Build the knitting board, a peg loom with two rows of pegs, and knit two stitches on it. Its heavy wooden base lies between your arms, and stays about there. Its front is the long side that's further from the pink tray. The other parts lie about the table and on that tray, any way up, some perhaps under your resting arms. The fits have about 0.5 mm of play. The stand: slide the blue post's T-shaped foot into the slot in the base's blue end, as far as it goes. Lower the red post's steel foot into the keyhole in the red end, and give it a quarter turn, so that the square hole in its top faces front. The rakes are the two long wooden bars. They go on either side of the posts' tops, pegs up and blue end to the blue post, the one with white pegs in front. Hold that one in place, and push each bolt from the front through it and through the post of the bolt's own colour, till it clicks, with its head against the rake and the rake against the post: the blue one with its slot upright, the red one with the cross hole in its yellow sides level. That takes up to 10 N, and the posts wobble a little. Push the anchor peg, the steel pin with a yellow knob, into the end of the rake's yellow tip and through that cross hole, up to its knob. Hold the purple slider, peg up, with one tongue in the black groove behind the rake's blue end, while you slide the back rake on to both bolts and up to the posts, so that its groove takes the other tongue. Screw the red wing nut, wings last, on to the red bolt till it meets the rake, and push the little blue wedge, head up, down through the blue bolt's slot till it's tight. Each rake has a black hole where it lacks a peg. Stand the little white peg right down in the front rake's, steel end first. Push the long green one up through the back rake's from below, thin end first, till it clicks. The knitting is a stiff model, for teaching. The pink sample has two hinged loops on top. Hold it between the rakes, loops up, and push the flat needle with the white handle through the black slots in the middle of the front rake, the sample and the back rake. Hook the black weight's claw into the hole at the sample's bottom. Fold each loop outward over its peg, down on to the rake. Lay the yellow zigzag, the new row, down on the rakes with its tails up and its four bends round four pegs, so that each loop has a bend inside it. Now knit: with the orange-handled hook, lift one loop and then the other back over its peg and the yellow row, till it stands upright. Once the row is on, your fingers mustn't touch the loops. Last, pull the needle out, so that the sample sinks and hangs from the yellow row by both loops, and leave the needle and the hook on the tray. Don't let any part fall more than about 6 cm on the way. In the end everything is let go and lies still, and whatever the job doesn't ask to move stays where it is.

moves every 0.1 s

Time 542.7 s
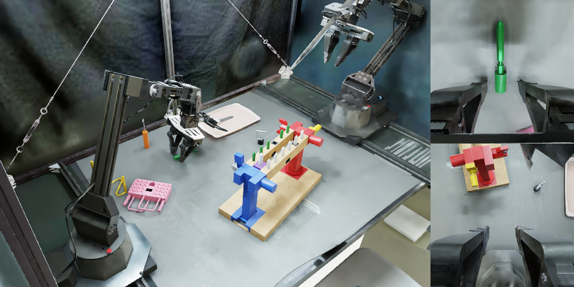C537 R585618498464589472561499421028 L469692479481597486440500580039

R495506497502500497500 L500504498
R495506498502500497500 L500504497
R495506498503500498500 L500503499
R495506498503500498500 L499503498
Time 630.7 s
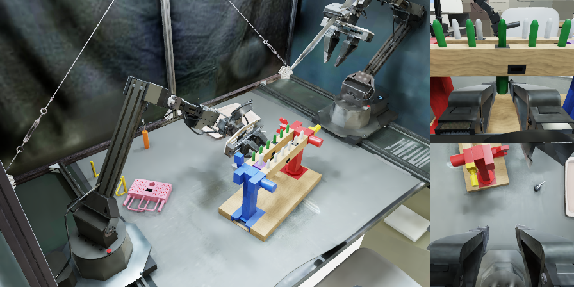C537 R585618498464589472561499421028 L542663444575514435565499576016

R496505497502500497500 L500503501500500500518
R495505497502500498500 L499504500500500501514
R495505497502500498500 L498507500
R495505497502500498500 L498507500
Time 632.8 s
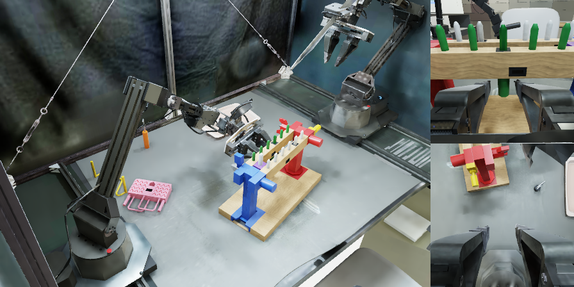C537 R585618498464589472561499421028 L542662444575514436565498576031

R495505497502500497500 L499505499
R496505497502499497500 L499505499
R495505497502500497500 L499505499
R495505498503500498500 L499505499
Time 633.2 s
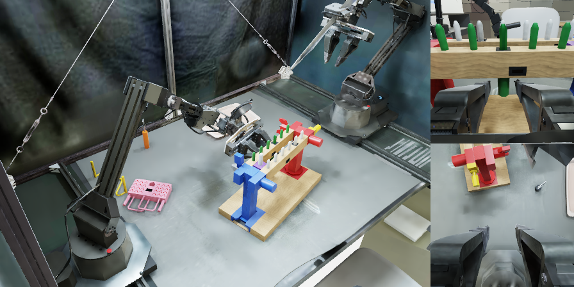C537 R586618498465589471562499421028 L542662444575514436565498576031

R495505498503500498500 L499505499
R495505498503500498500 L499505499
R495505497502500497500 L500505499
R496505497502500497500 L499504499
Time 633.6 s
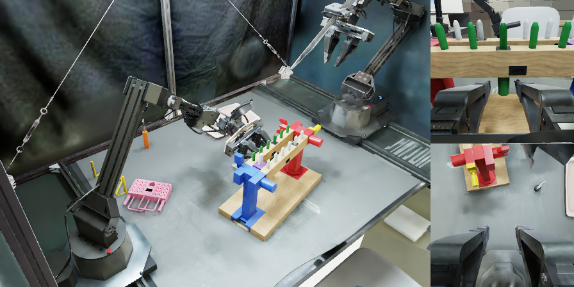C537 R585618498465589471562499421028 L542663444575514436565498576031

R495505497502500497500 L499504499
R495505498503500498500 L500504499
R495505498503500498500 L500504499
R495505497502500498500 L500503499
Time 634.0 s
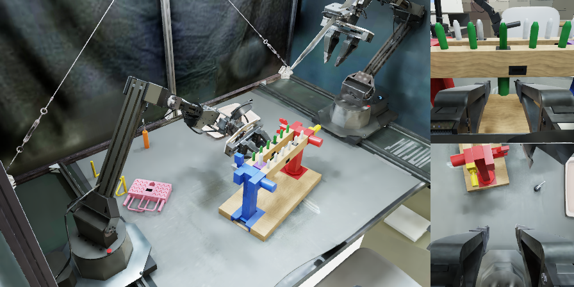C537 R585618498465589472561499421028 L542663444575515436565498576031

R496505497502500497500 L500503499
R495505497502500497500 L500503499
R495505497502500497500 L500503499
R495505497502500498500 L500504499
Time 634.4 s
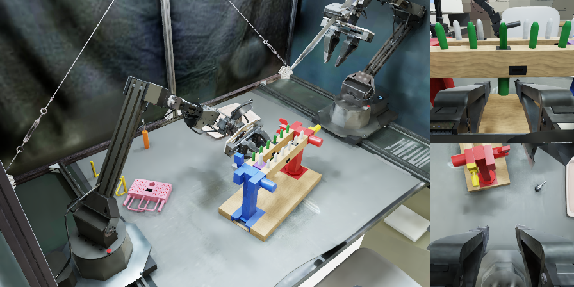C537 R586618498465589471561499421028 L542663444575515436565498576031

R495505498503500498500 L500503499
R495505498503500498500 L499504499
R495505497502500498500 L500503499
R496505497502500497500 L500504499
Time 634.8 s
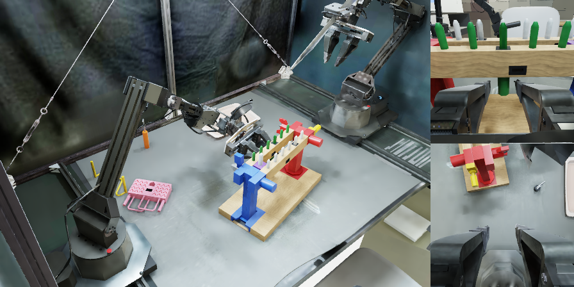C537 R585618498465589471561499421028 L542663444575515436565498576031

R496506497503500497500 L500503499
R495505497502500498500 L491499507
R496505497502500497500 L482497514
R496506497503500497500 L472484524499500500470
R495505497503500498500 L467475530500500500470
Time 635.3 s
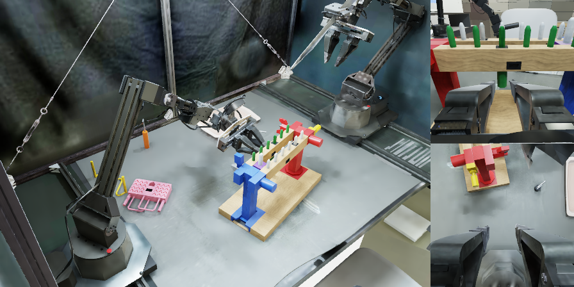C537 R585618498465589472561499421028 L536660450575514435566500575009

R495505497502499498500 L473462518502505504483
R495505497502500497500 L480452502505510508500
R495505497502500497500 L490455485508514512500
R495505498503500498500 L495463476510515514500
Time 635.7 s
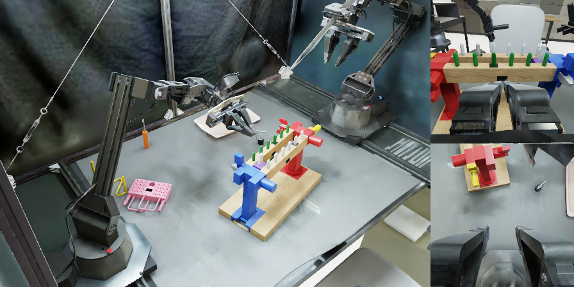C537 R586618498465589471561499421028 L528647451566525429572505569000

R495505498503500498500 L499472471511514515500
R495505498503500498500 L500477470511513515500
R496505497502500497500 L500480472513512516500
R496505497502500497500 L498482474513510516500
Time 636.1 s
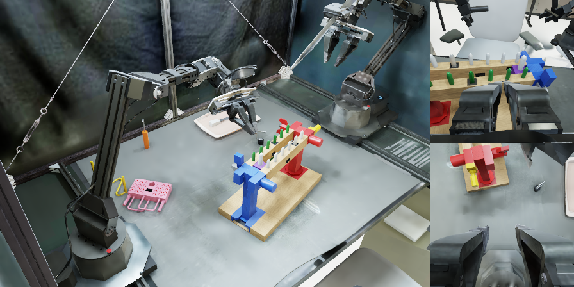C537 R585618498464589472561499421028 L527641442547546425580513558000

R495505497502500497500 L497483475514509516500
R495505497502500497500 L497484478515507516500
R495505497502500498500 L497484479516506516500
R495505497503500498500 L496484480516505515500
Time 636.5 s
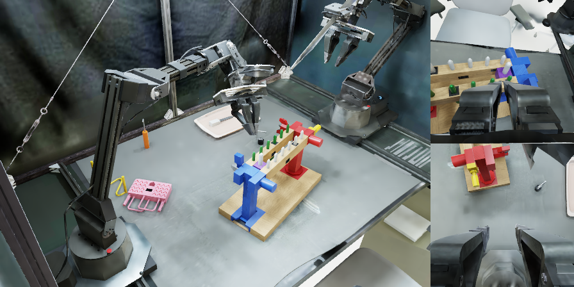C537 R585618498465589471561499421028 L525636434530566431581521555000

R495505497503500498500 L498488487511503509500
R495505497502499498500 L500493494506502503500
R495505497502500497500 L500497499
R495505498502500497500 L501496500
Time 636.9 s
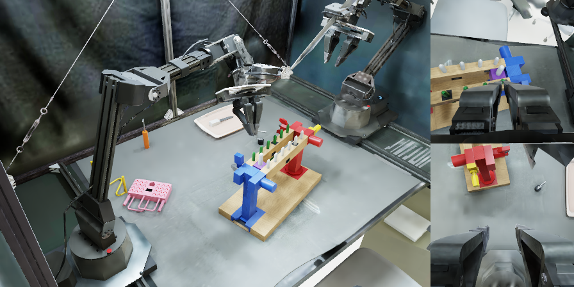C537 R586618498465589471562499421028 L525635432524572435581523554000

R495505498502500498500 L501497500
R495505498503500498500 L501496500
R495505498503500498500 L502497500
R495505497502500498500 L502496499
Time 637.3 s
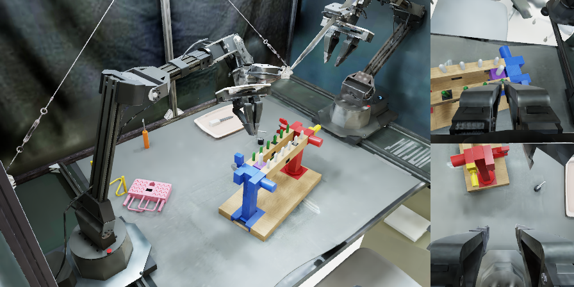C537 R585618498465589471562499421028 L525635432524572435581522554000

R496505497502500497500 L501497500
R495505497502500497500 L501497500
R495505497502500497500 L501498500
R495505497503500498500 L501498500
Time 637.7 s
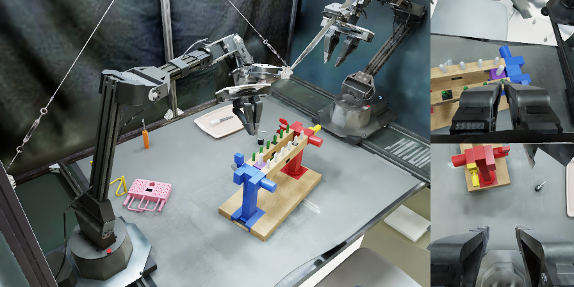C537 R585618498465589471561499421028 L525635432524572435581522554000

R495505498503500498500 L501498500
R495505497503500498500 L501497500
R496505497502500497500 L499492495507500504500
R496505497502500497500 L496488490513500510500
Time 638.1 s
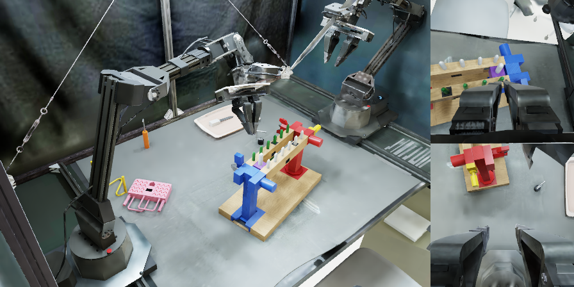C537 R585618498465589471561499421028 L524634432522576438579523556000

R495505497502500497500 L496484485517500512500
R495505497503500497500 L496484484519500512500
R495505498503500498500 L494484487520499511500
R495505498503500498500 L493484490520498509500
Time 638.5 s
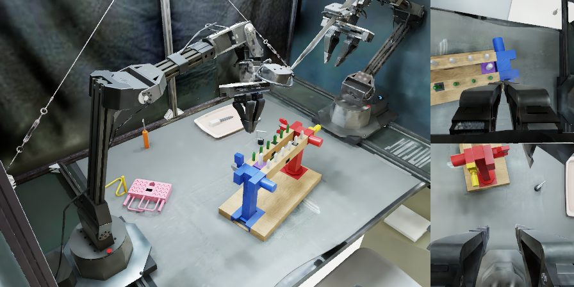C537 R585618498465589472561499421028 L521629427509590457575522562000

R495505497502500498500 L493484491521496508500
R495505497502500497500 L492486492521495507500
R495505497502500497500 L493491493521495506500
R495505497502500498500 L492496495521494505500
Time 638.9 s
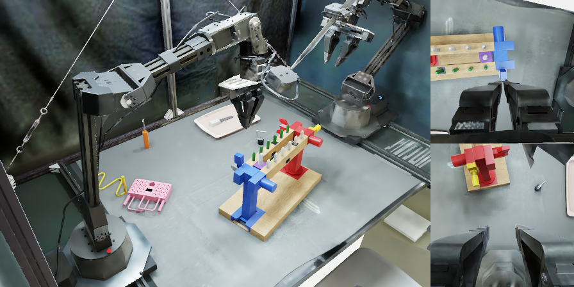C537 R586618498465589471561499421028 L518624425504598481569511572000

R495505498503500498500 L493510497518495504500
R495505497503500498500 L494520497514497502500
R495505497502500498500 L495525499511498502500
R496505497502499497500 L497517500507499501500
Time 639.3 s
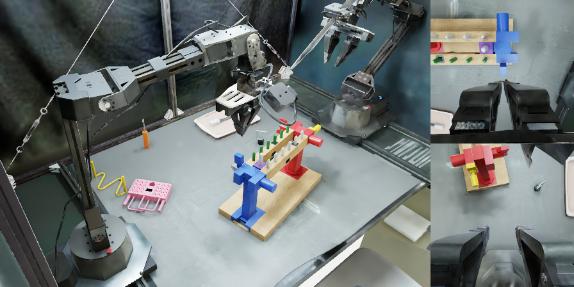C537 R586618498465589471561499421028 L516628424502600497566501575000

R495505497502500498500 L499516499503500501500
R495505498503500498500 L499515500
R495505498503500498500 L499515499
R495505497502500497500 L500514499
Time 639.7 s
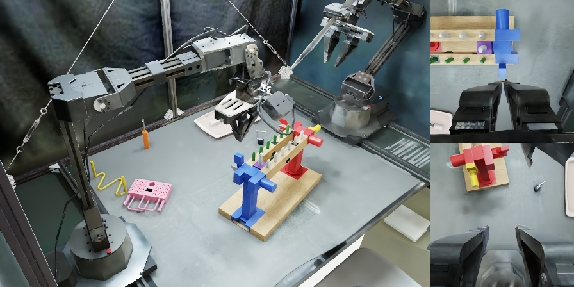C537 R585618498464589472561499421028 L515632424502600499566499575000

R496505497502500497500 L500513500
R495505498502500497500 L500513500
R495505498503500498500 L499512500
R495505498503500498500 L500511500
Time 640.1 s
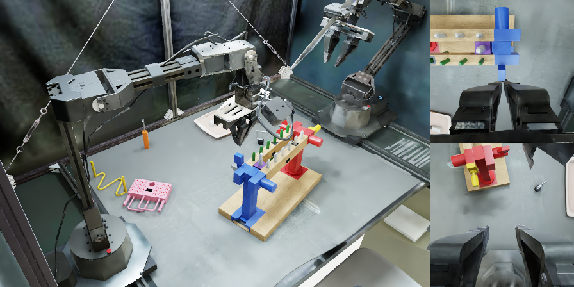C537 R585618498465589471561499421028 L515635423502600499566499575000

R495505498503500498500 L499508500
R496505497502500497500 L500506500
R496505497502500497500 L500505500
R495505497502500497500 L501504500
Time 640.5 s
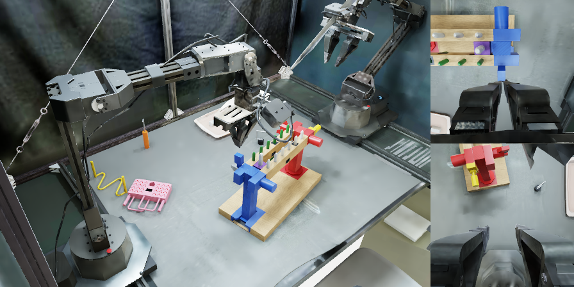C537 R586618498465589471561499421028 L515636423502600499566499575000

R495505497502500497500 L501504500
R495505497503500498500 L500504500
R495505498503500498500 L501504500
R495505497503500498500 L501503500
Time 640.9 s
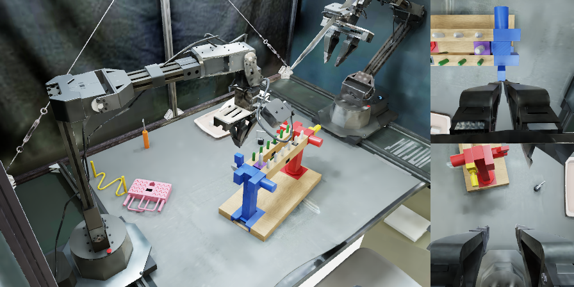C537 R585618498464589472561499421028 L515636423502600499566499575000

R495505497502500497500 L501504500
R495505497502500497500 L501503500
R495505497502500497500 L501504500
R495505498503500498500 L500504501
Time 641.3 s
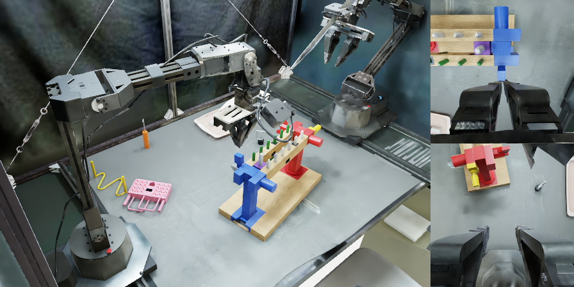C537 R586618498465589471561499421028 L515636423502600499566499575000

R495505498503500498500 L500504500
R495505498503500498500 L501503500
R496505497502500497500 L500503500
R496505497502500497500 L501504500
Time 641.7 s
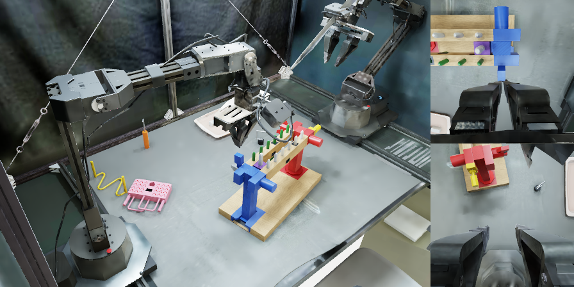C537 R585618498465589471561499421028 L515636423502600499566499575000

R495505497502500497500 L501504500
R495505498503500498500 L500508500
R495505498503500498500 L501510500
R495505497503499498500 L501511501
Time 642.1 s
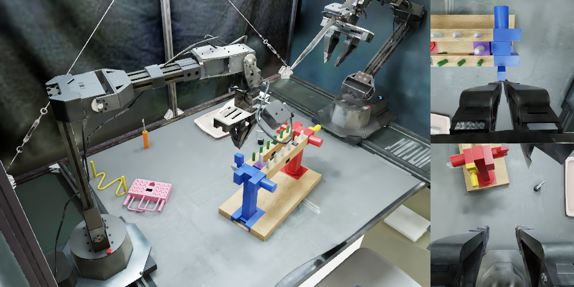C537 R585618498464589472561499421028 L515637423502600499566499575000

R496505497502500497500 L501511500
R496505497502500497500 L501512500
R495505497502500498500 L501512500
R495505497502500498500 L500510500
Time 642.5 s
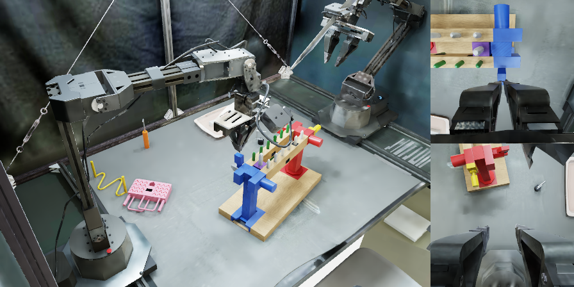C537 R585618498465589471561499421028 L515639423502600499566499576000

R495505497503499498500 L500507500
R495505498503500498500 L501505500
R495505498503500497500 L500505500
R496505497502499497500 L501505500
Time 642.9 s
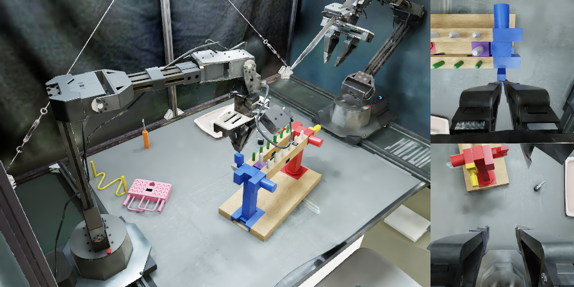C537 R585618498465589472561499421028 L515640423502600499566499576000

R496505497502500497500 L501504500
R495505497502500498500 L501505500
R495505498503500498500 L500505500
R494504498502500498500 L500505500
R495505497502500498500 L501504500
R495505497502500498500 L501504500
R495505498503500498500 L501504500
R495505498502500498500 L501504500
R495505497502500497500 L501504500
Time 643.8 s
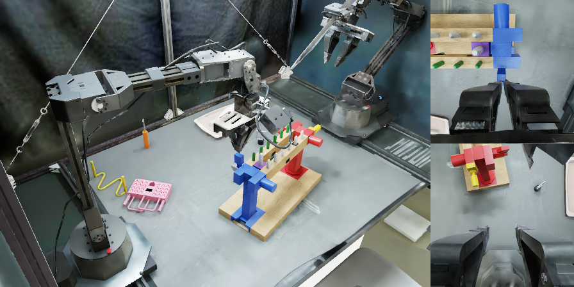C537 R585618498465589471561499421028 L515640423502600499566499576000

R495505497502500497500 L501504500
R495505497503500498500 L501505500
R495505498503500498500 L501506500501500502500
R495505497503500498500 L500506500
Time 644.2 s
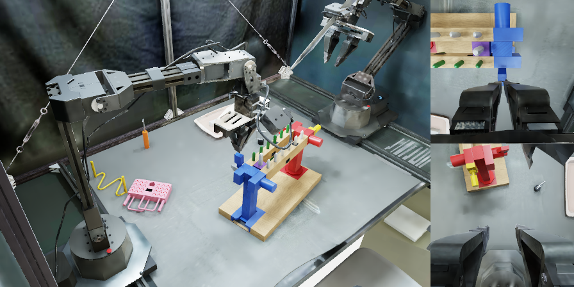C537 R585618498464589472561499421028 L515640424502600500565499576000

R496505497502500497500 L501505499
R496505497502500497500 L500505500
R495505497502500497500 L500505500
R495505497502500498500 L500505500
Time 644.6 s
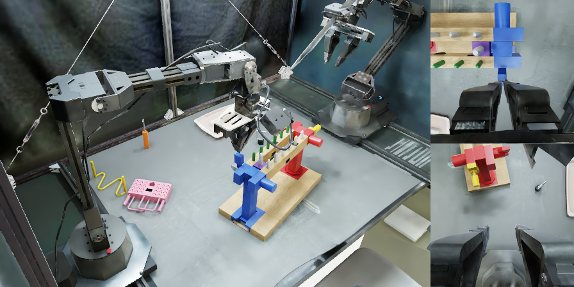C537 R586618498465589471561499421028 L515640424502600500565499576000

R495505498503500498500 L501505499
R494505498503500498500 L500505499
R495505498503500498500 L500503499
R495505497502500497500 L500502500
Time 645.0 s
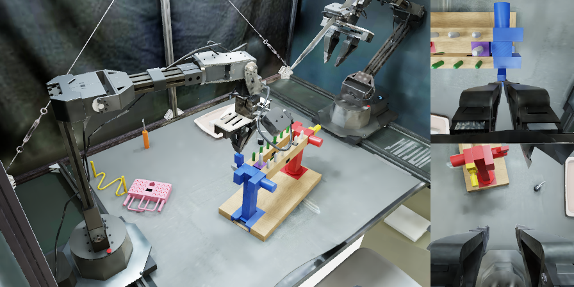C537 R585618498464589472561499421028 L515640424501600500565499576000

R495505497502500497500 L500503500
R495505497502500497500 L501502500
R495505498503500498500 L500502500
R495505498503500498500 L501502500
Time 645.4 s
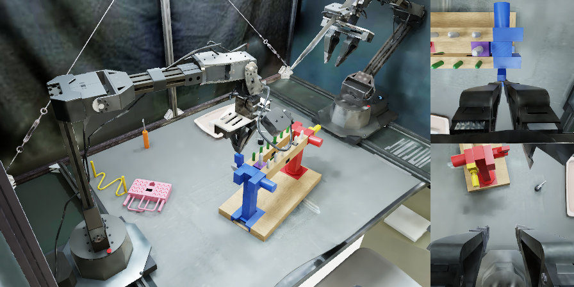C537 R585618498465589471561499421028 L515641424501600500565499576000

R495505498503500498500 L501502500
R495505497502500497500 L500502500
R496505497502499497500 L500502499
R495505497502500498500
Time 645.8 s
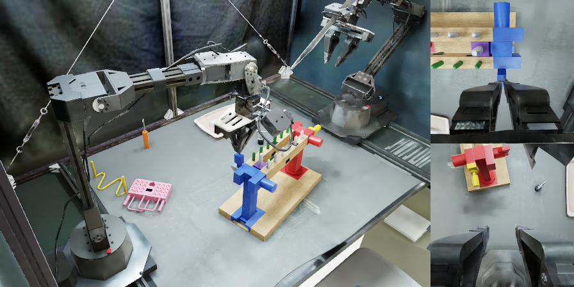C537 R586618498465589471562499421028 L515641424501600500565499576000

R495505498503500498500
R495505497503500498500
R495505497502500498500
R496505497502500497500
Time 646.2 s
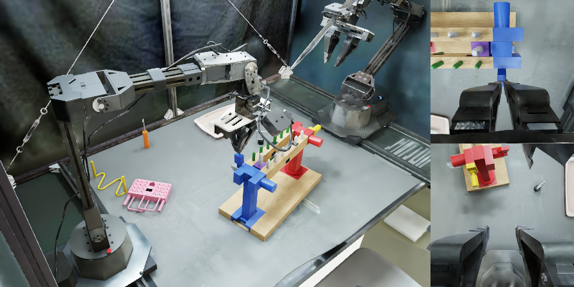C537 R585618498465589471561499421028 L515641424501600500565499576000

R495505498502500497500 L501502500
R495505497502500497500
R495505498503500498500
R495505498503500498500
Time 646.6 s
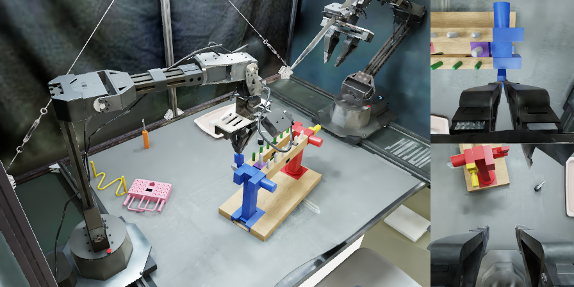C537 R585618498465589471561499421028 L515641423500600500566500576000

R495505497503500498500
R496505497502500497500
R496505497502500497500
R496505497502499497500
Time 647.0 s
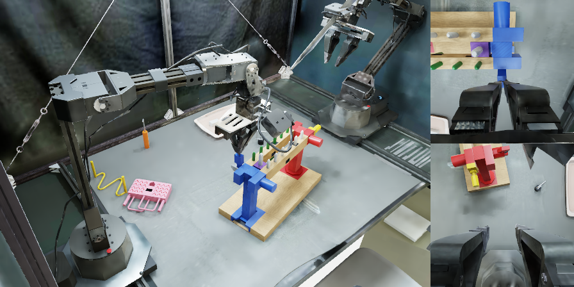C537 R586618498465589471561499421028 L515641424500600500566500576000

R495505497503500498500
R495505498503500498500
R495505498503500498500
R495505497502500497500
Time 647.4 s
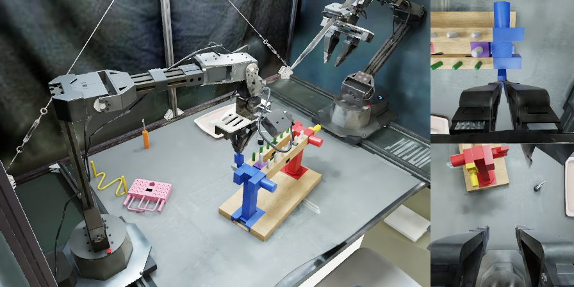C537 R585618498464589472561499421028 L515641424500600500566500576000

R495505497502500497500
R495505497502500497500
R495505498503500498500
R495505498503500498500
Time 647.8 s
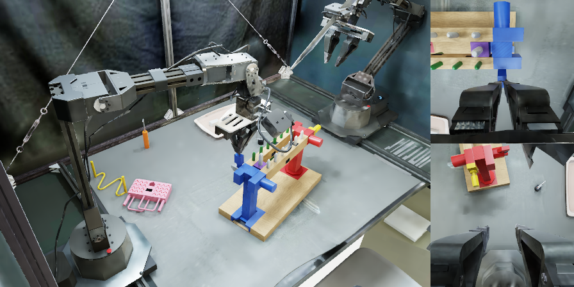C537 R585618498465589471561499421028 L515641424500600500566500576000

R495505498503500498500 L500503500
R496505497502499497500 L499505500
R496505497502500497500 L498509499
R495505497502500497500 L497509498499500501500
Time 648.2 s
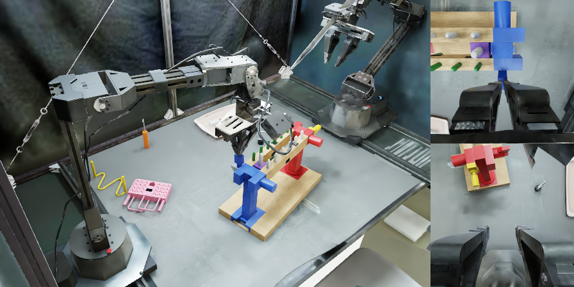C537 R586618498465589471562499421028 L515643424501600500566499576000

R495505497503500498500 L496509498498500502500
R495505498503500498500 L496510497498500503500
R495505497502500498500 L496510498498500503500
R495505497502500497500 L497511498
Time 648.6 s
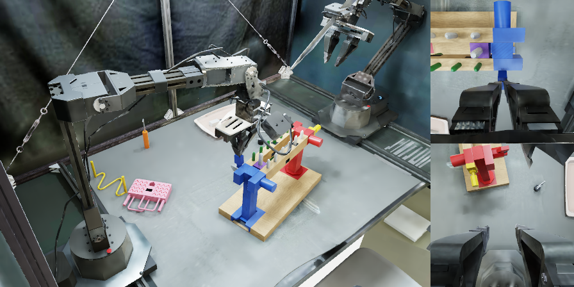C537 R585618498465589471561499421028 L515643424501600500566499576000

R495505497502500497500 L496510498
R495505498502500498500 L497509498
R495505498503500498500 L496510497498500503500
R495505498503500498500 L497509498
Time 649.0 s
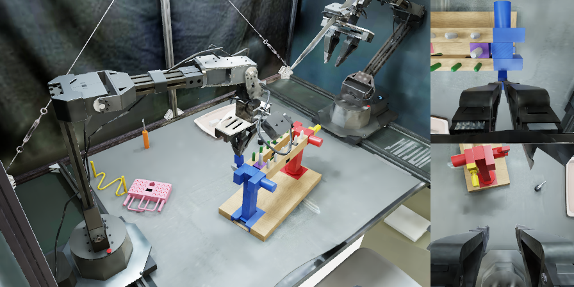C537 R585618498465589471561499421028 L515643424501600500566499576000

R495505498503500498500 L496510498
R496505497502500497500 L496510498
R496505497502500497500 L496510498
R495505497502500497500 L496509498
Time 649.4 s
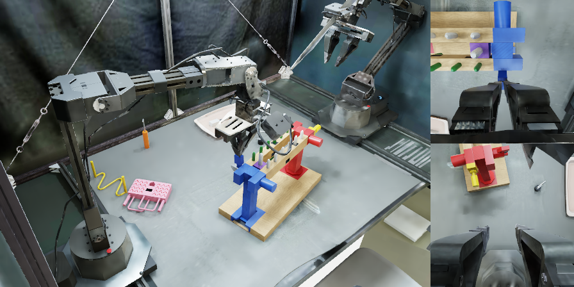C537 R586618498465589471561499421028 L515643424501600500566499576000

R495505497503500498500 L497510498
R495505498503500498500 L497510498
R495505497503500498500 L496510497498500503500
R495505497502499498500 L497510498
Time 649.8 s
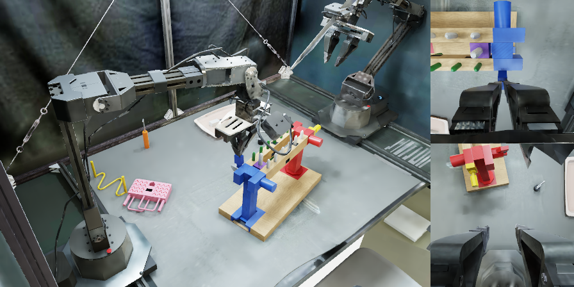C537 R585618498464589472561499421028 L515643424501600500566499576000

R496505497502499497500 L496510498498500503500
R496506497502500497500 L496509498
R495505498502500497500 L496510497498500503500
R495505498503500498500 L497509498
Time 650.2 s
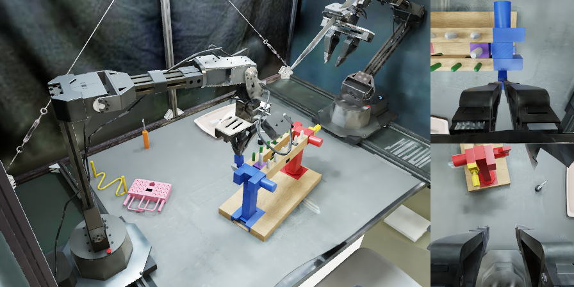C537 R586618498465589471562499421028 L515643424501600500566499576000

R495505498503500498500 L496509498
R495505497503500497500 L496510498498500503500
R496505497502500497500 L496509497
R495505497502500497500 L496510498498500503500
